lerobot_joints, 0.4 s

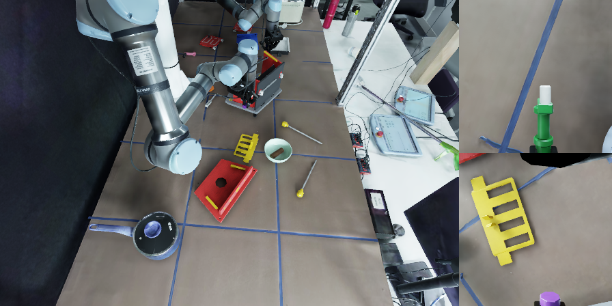R joints 40 -68 116 -98 115 -175, 431 -243 177, 5 4 -100, -82 57 -1, 19. L joints -50 -115 -87 -103 -123 18, 562 354 73, 1 -1 -100, -94 -34 -1, 15. Camera 404 -1125 1024, -3 57 -82, 100 7 1
{"right_j1.pos": 40.2, "right_j2.pos": -67.7, "right_j3.pos": 115.9, "right_j4.pos": -97.8, "right_j5.pos": 115.3, "right_j6.pos": -174.8, "right_grip.pos": 22, "left_j1.pos": -50.1, "left_j2.pos": -115.4, "left_j3.pos": -87.0, "left_j4.pos": -103.2, "left_j5.pos": -123.0, "left_j6.pos": 18.4, "left_grip.pos": 17}

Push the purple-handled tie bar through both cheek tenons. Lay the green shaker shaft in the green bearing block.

{"right_j1.pos": 40.4, "right_j2.pos": -65.2, "right_j3.pos": 113.9, "right_j4.pos": -98.2, "right_j5.pos": 115.4, "right_j6.pos": -174.9, "right_grip.pos": 0, "left_j1.pos": -50.1, "left_j2.pos": -115.4, "left_j3.pos": -87.0, "left_j4.pos": -103.2, "left_j5.pos": -123.0, "left_j6.pos": 18.4, "left_grip.pos": 0}
